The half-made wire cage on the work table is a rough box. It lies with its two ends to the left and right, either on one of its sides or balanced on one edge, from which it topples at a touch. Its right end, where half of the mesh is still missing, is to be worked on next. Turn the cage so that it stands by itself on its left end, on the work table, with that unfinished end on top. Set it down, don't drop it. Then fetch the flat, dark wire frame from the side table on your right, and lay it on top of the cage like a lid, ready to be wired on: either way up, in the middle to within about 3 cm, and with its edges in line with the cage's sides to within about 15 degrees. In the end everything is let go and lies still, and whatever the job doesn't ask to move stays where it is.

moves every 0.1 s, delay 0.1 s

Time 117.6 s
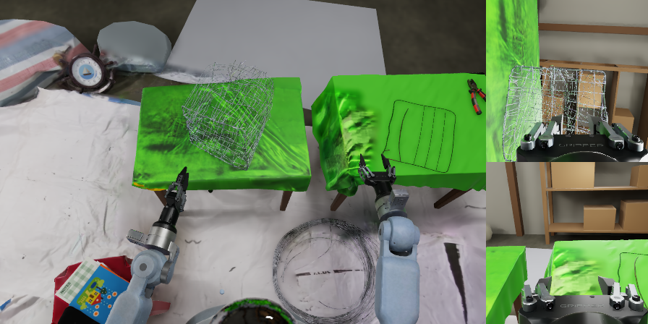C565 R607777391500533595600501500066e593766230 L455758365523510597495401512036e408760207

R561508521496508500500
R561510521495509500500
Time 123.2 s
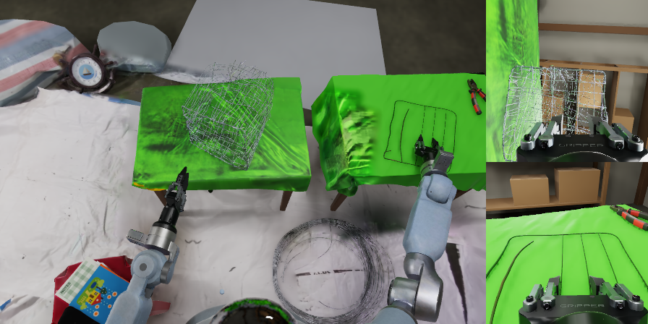C565 R663801418527546584596499471042e603750273 L455758365523510597495401512036e408760207

R493464498
R490448500
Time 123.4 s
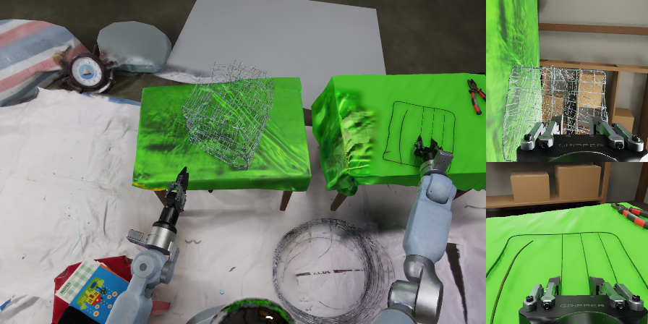C565 R661798416527548583595499470042e604751271 L455758365523510597495401512036e408760207

R479435502502497499490
R470432501502494499490
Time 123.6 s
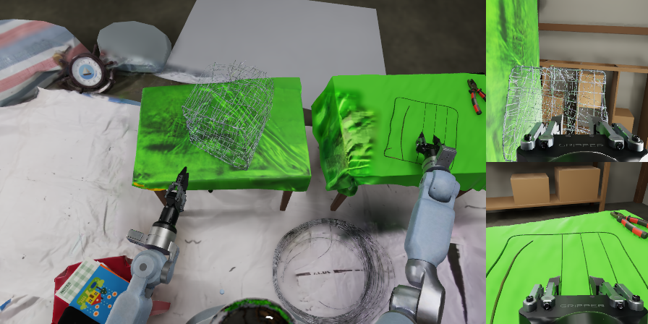C565 R657788416525549584596499472042e605752268 L455758365523510597495401512036e408760207

R464432502503489499490
R460436502502485498490
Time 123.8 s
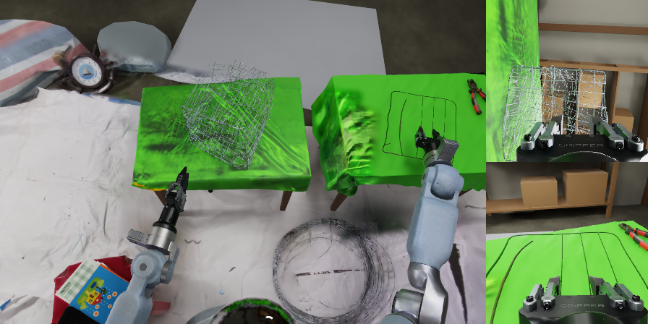C565 R650775416519548586598499478042e607751266 L455758365523510597495401512036e408760207

R455443501501483498490e528479491
R450447501501482498490e528475494
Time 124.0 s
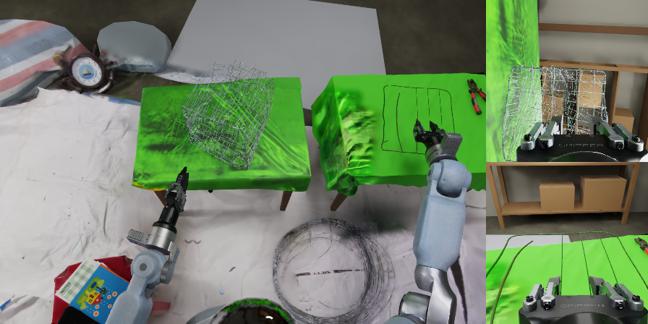C565 R641765416510548587599499490042e612747264 L455758365523510597495401512036e408760207

R448452501501482498490
R445454502501483498490
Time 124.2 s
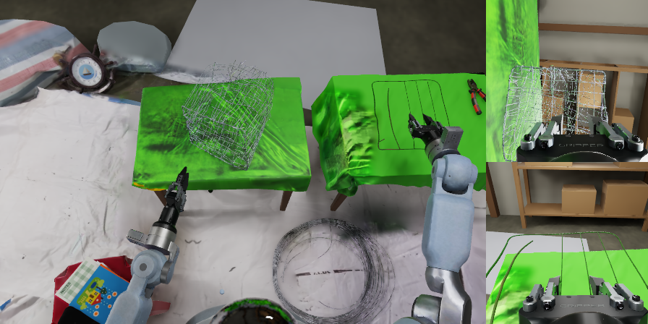C565 R631756417499548588600498503042e618741263 L455758365523510597495401512036e408760207

R444459502501483497490
R442461502501484498490
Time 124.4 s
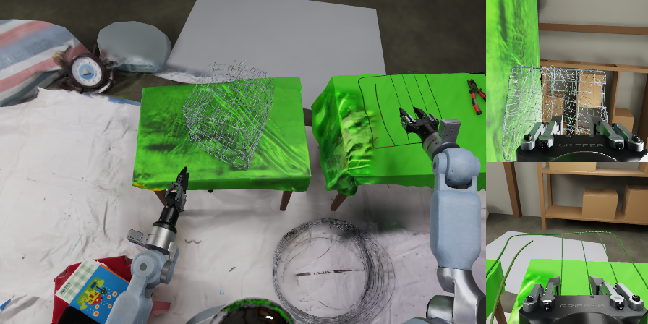C565 R620748417489548587599496514042e623735263 L455758365523510597495401512036e408760207

R439465502500484499490e518461510
R440466502500484498490e514462514
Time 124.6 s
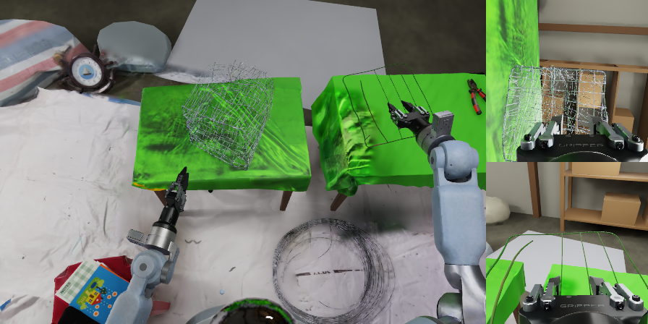C565 R608742418479548585597497525042e627728265 L455758365523510597495401512036e408760207

R439468502501484498490
R436470502501484498490
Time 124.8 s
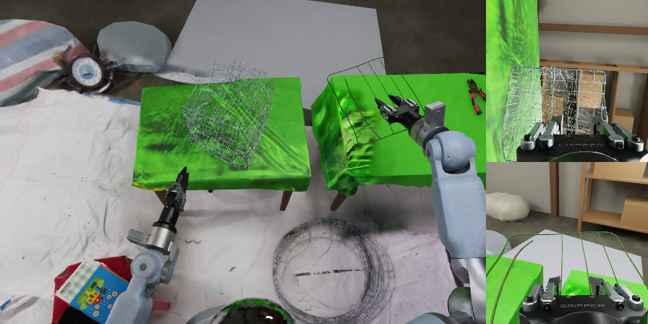C565 R596736418471549582593496536042e628722269 L455758365523510597495401512036e408760207

R435474503500484499490e499474524
R435475503500484499490
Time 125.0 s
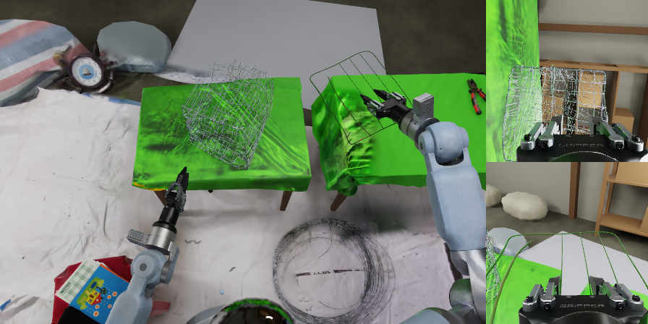C565 R582732419461550578588496546042e628717273 L455758365523510597495401512036e408760207

R437478504501485499490
R436480504501485499490
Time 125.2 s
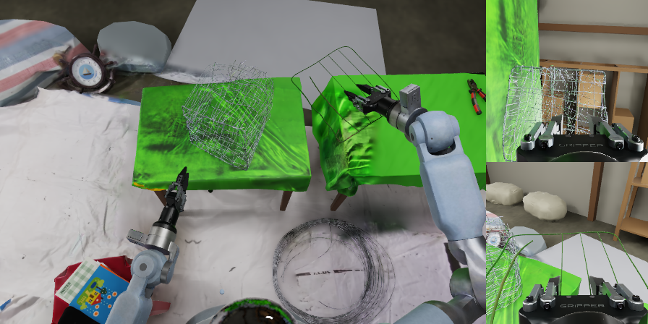C565 R569728420454550573583495556042e626714279 L455758365523510597495401512036e408760207

R436485503500485499490e484483531
R437486504500485499490e482480532
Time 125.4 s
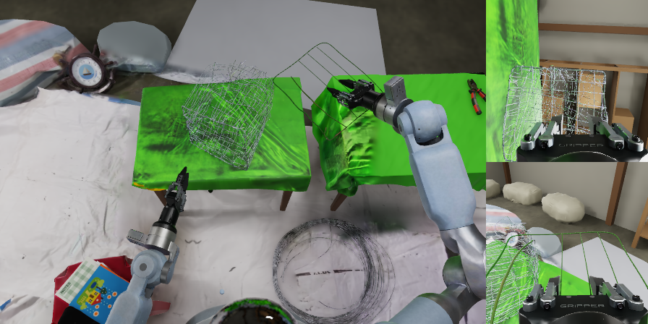C565 R556726420446550568576495565042e622712286 L455758365523510597495401512036e408760207

R437489505500485499490
R436491506500485499490
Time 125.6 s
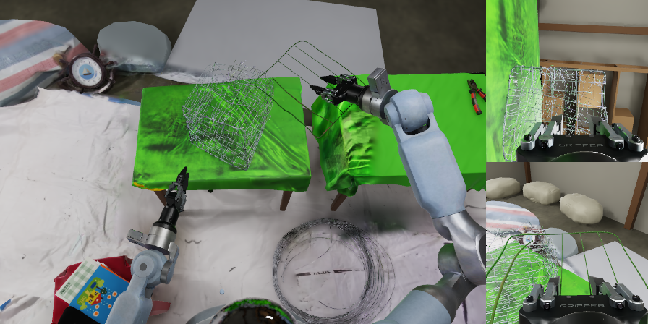C565 R542724421439551561568495573042e618708293 L455758365523510597495401512036e408760207

R436495506500485499490
R438497506501485499490
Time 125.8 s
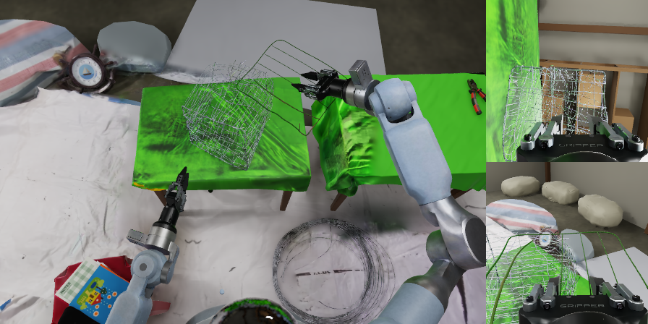C565 R528723422433552553560494580042e611706300 L455758365523510597495401512036e408760207

R439503507500487499490
R440506508500489499490e460486528
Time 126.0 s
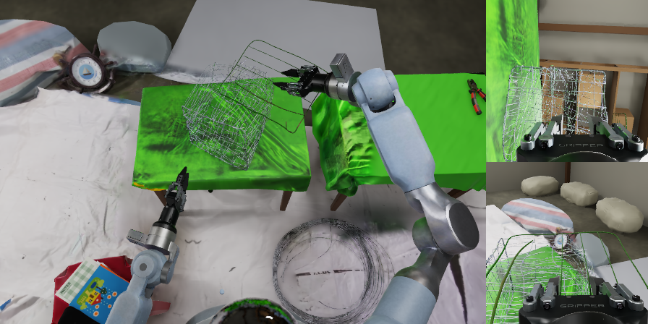C565 R515724423428552546551494586042e603704307 L455758365523510597495401512036e408760207

R447508507500493500490e466491522
R456509507500497500490
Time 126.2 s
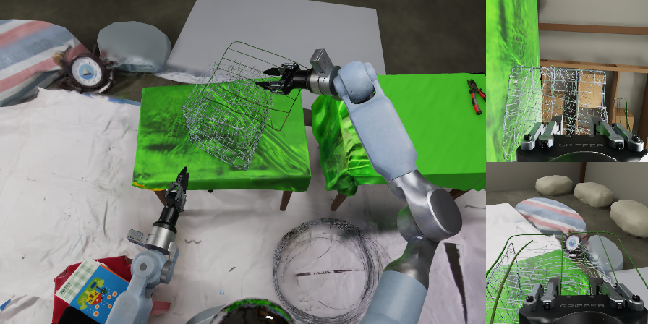C565 R503726425426552541545494589042e596703312 L455758365523510597495401512036e408760207

R468508506
R473506503
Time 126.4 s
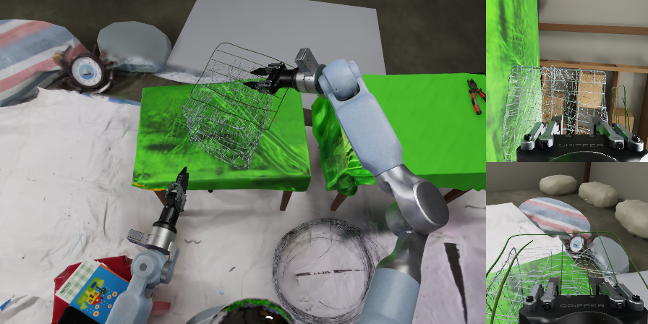C565 R496728426425553541545494589042e591703314 L455758365523510597495401512036e408760207

R484505503
R489503502
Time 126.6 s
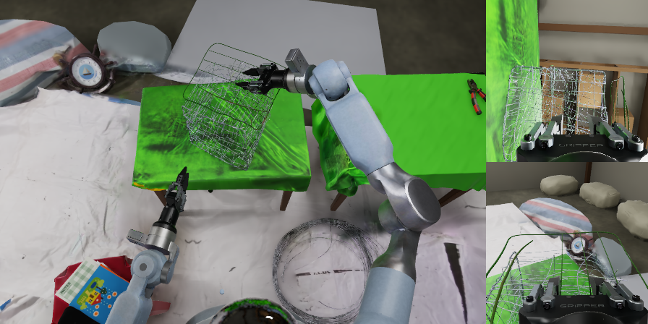C565 R492730426425553541545495589042e588703315 L455758365523510597495401512036e408760207

R496500502
R499498501e501494501
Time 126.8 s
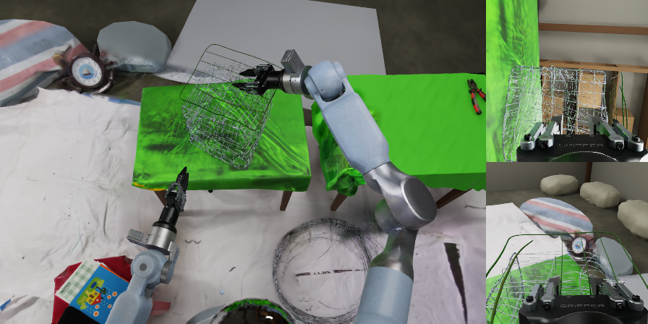C565 R491730427425553541545495589042e587703316 L455758365523510597495401512036e408760207

R500498501e503494500
R501497501
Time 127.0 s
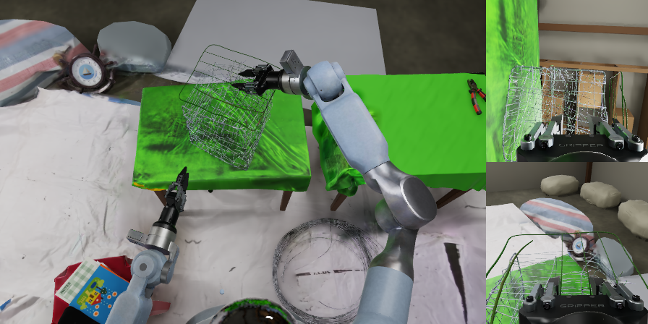C565 R490731427426553541545495589042e587703316 L455758365523510597495401512036e408760207

R501496501
R501496501
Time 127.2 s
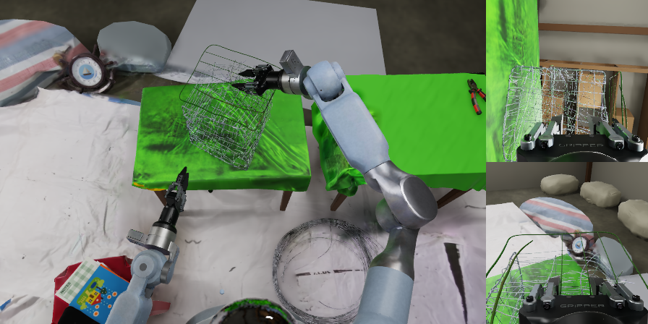C565 R491731427426553541545494589042e587702316 L455758365523510597495401512036e408760207

R501497501
R500498500
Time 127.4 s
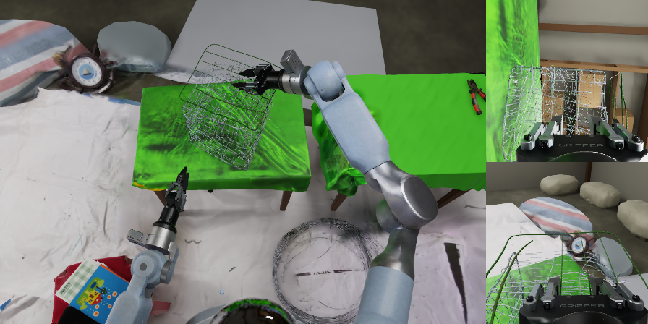C565 R491730427426552541545494589042e587702316 L455758365523510597495401512036e408760207

hold
hold
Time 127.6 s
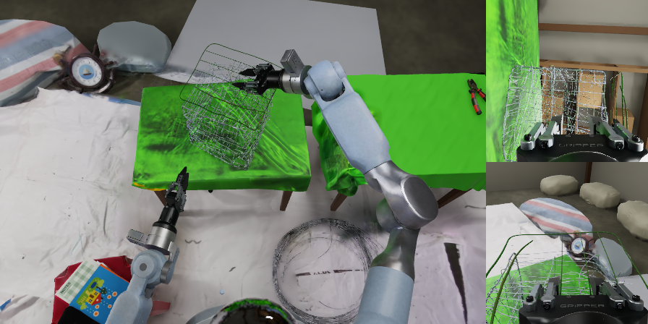C565 R491730427425552541545494589042e588702316 L455758365523510597495401512036e408760207

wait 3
R499504499
R498509499
R498514498
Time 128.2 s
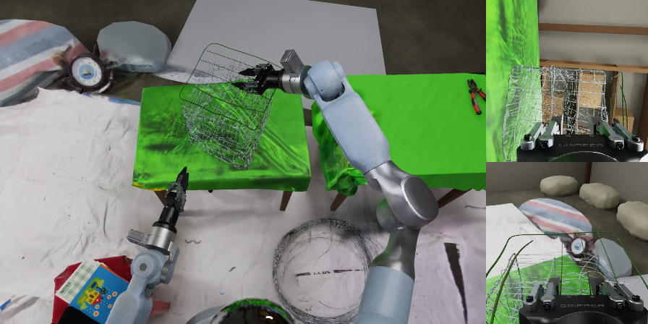C565 R491731427425552542545494589042e588703316 L455758365523510597495401512036e408760207

R498517498
R498515499
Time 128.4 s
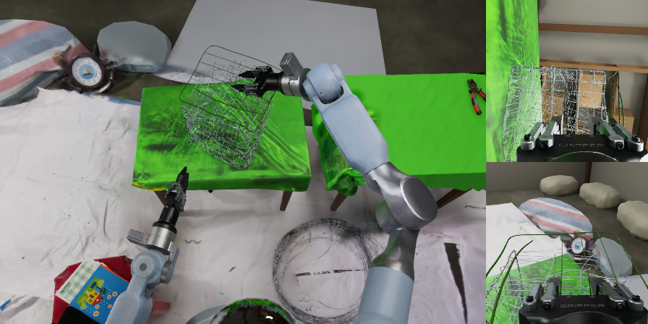C565 R490734427425552541545494589042e588704315 L455758365523510597495401512036e408760207

R499513499
R499509500e502497500
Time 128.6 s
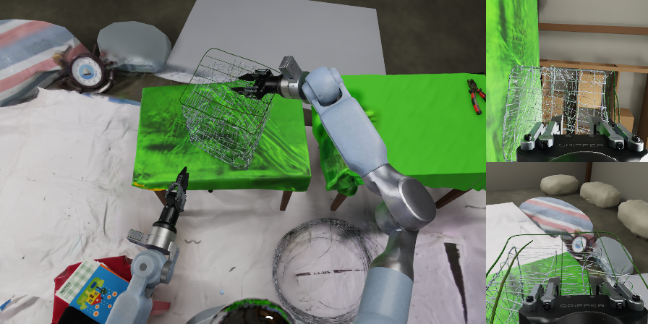C565 R490736427425552541545494589042e588705315 L455758365523510597495401512036e408760207

R499507500e502495500
R502503501
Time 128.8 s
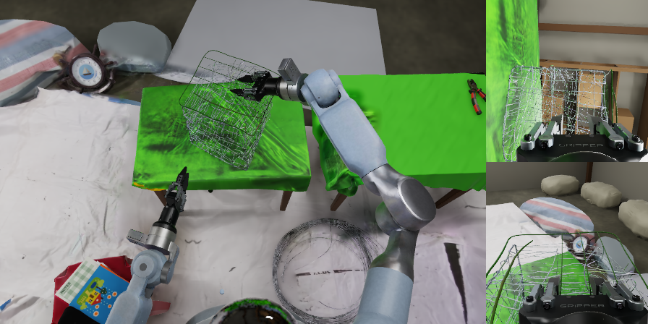C565 R489737426425552541545494589042e588704315 L455758365523510597495401512036e408760207

R502501501
hold
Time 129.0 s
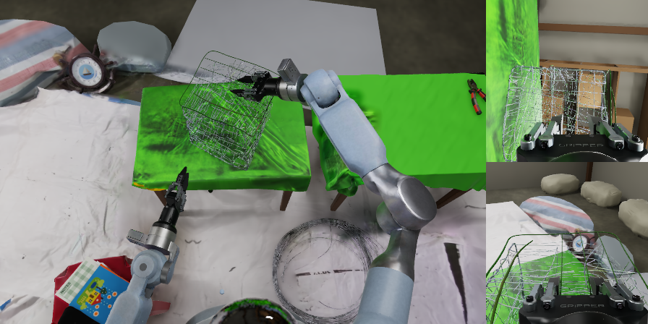C565 R490737426425552541545494589042e588704315 L455758365523510597495401512036e408760207

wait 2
R500501500500501500519
R500501500500501500519
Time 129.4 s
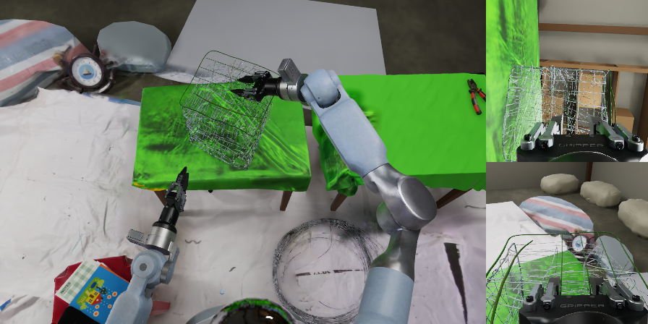C565 R490737427426552542546494589042e588704315 L455758365523510597495401512036e408760207

R500501499500500500517
R500500500500500500506
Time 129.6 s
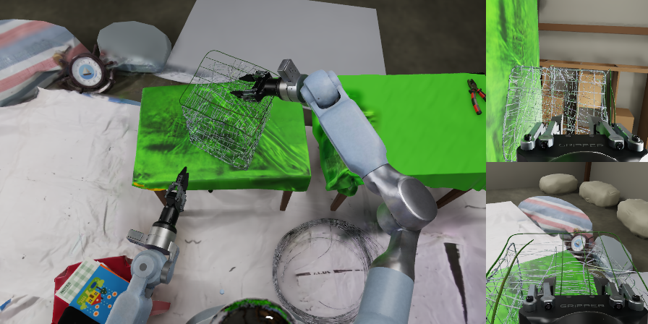C565 R490738426426552542545494589058e588704315 L455758365523510597495401512036e408760207

hold
hold
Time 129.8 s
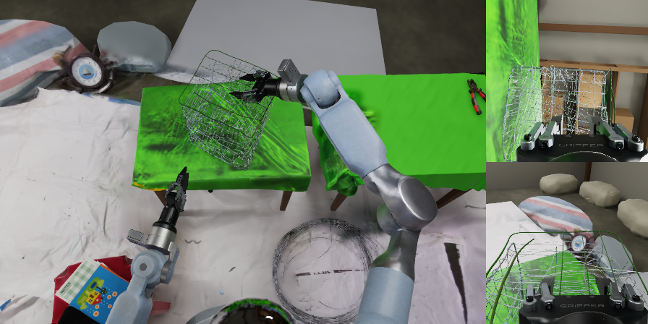C565 R490738426426552542545494589059e588704315 L455758365523510597495401512036e408760207

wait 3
R502495500
R503491499
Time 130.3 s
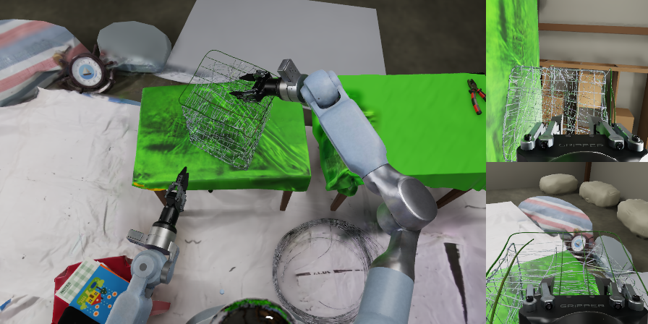C565 R490738426426552542546494589059e588704315 L455758365523510597495401512036e408760207

R507482496
R510477493
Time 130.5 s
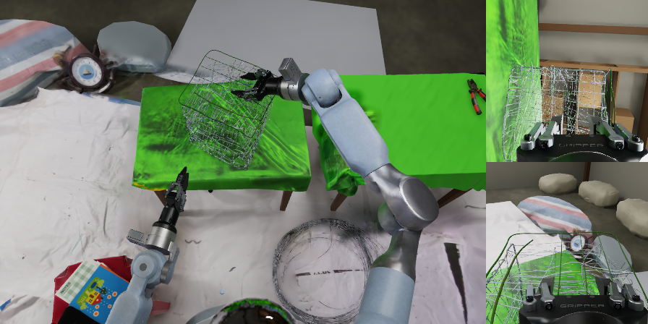C565 R491735426426553542546494589059e590703315 L455758365523510597495401512036e408760207

R521473489
R530474484e531484487
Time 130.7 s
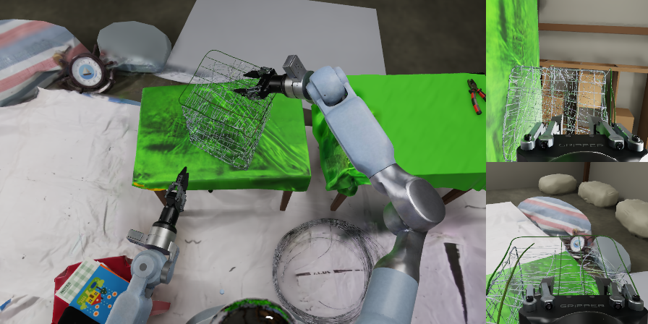C565 R495730424426553542546494589059e594701313 L455758365523510597495401512036e408760207

R538480482e536486482
R539488481
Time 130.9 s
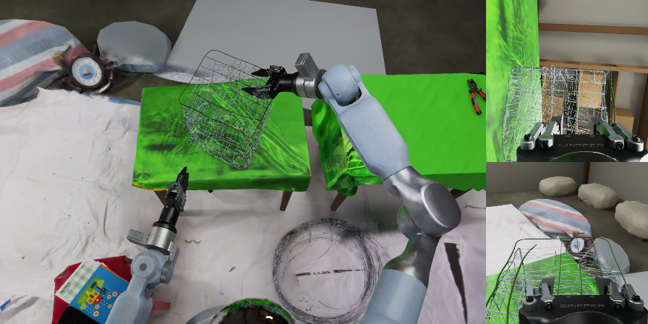C565 R504725421426552543546494588059e601699309 L455758365523510597495401512036e408760207

R539494479
R539495480
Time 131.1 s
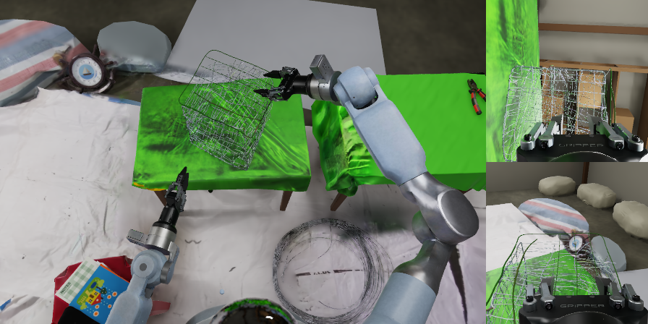C565 R512724417426552542546494589059e608697305 L455758365523510597495401512036e408760207

R540497481
R539497481
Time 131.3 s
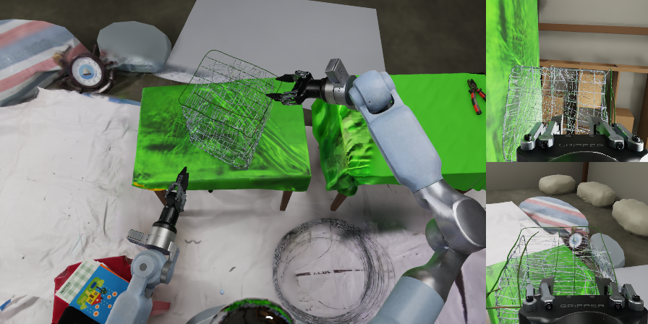C565 R521723413426552542546494589059e613697300 L455758365523510597495401512036e408760207

R535498483
R530498486
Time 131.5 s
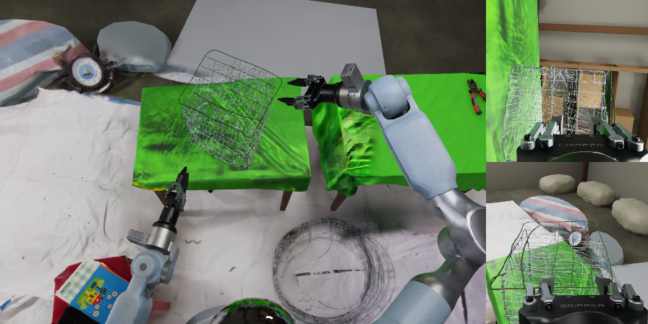C565 R529723410426553542546494588059e618697295 L455758365523510597495401512036e408760207

R520499490e513491487
R514500493e509491491
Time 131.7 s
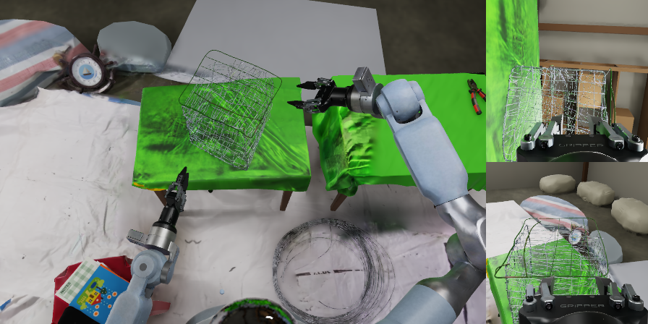C565 R533722408426552542546494589059e621695292 L455758365523510597495401512036e408760207

R506501496
R501500498
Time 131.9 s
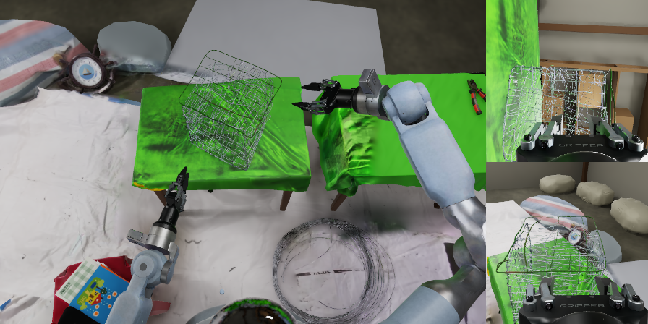C565 R535723407426552542546494588059e622694291 L455758365523510597495401512036e408760207

R499500498
R499500498
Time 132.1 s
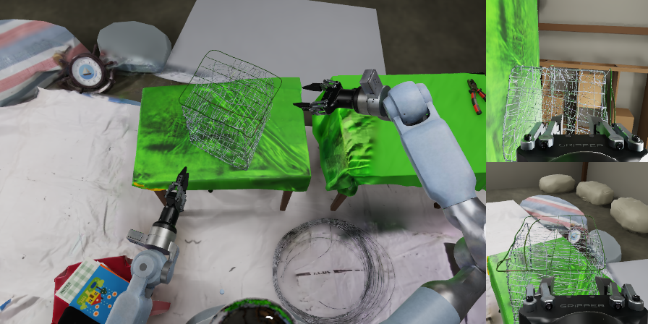C565 R535723407426552542546494589059e622694291 L455758365523510597495401512036e408760207

R498500499
hold
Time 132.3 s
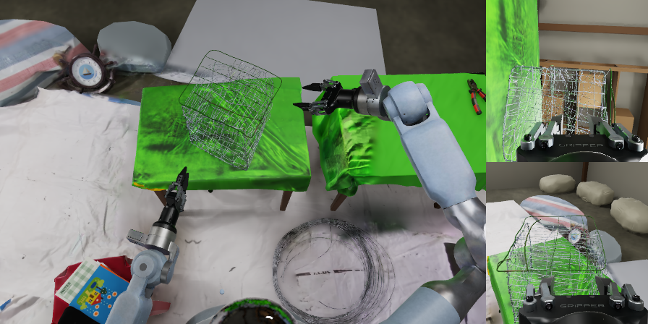C565 R535723407426552542546494589059e622694291 L455758365523510597495401512036e408760207

hold
hold
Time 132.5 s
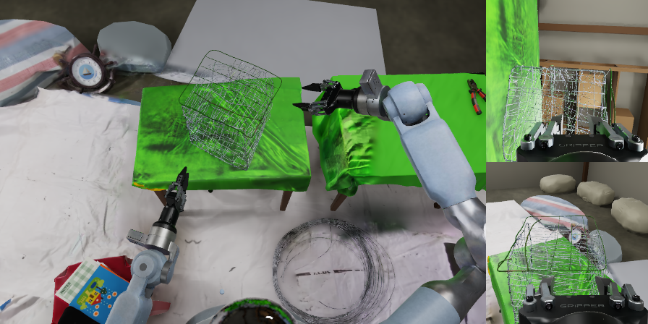C565 R535723407426552542546494589059e622694291 L455758365523510597495401512036e408760207

hold
hold
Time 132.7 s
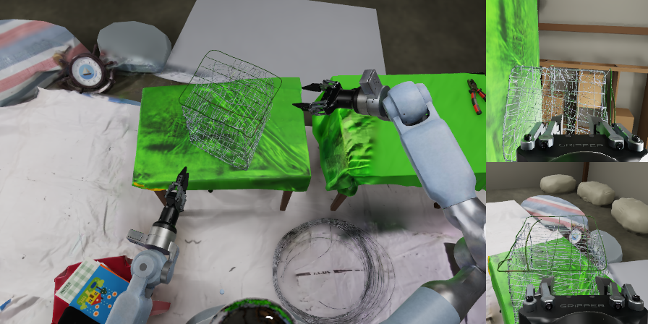C565 R535723407426552542546494589059e622694291 L455758365523510597495401512036e408760207

hold
hold
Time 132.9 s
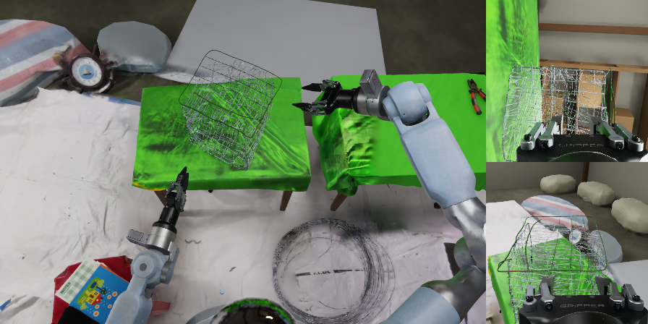C565 R535723407426552542546494589059e622694291 L455758365523510597495401512036e408760207

hold
hold
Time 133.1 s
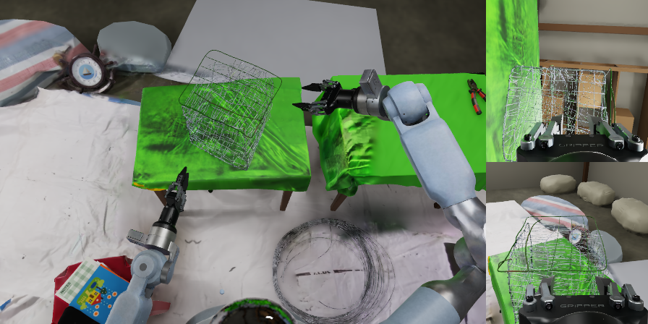C565 R535723407426552542546494589059e622694291 L455758365523510597495401512036e408760207

done
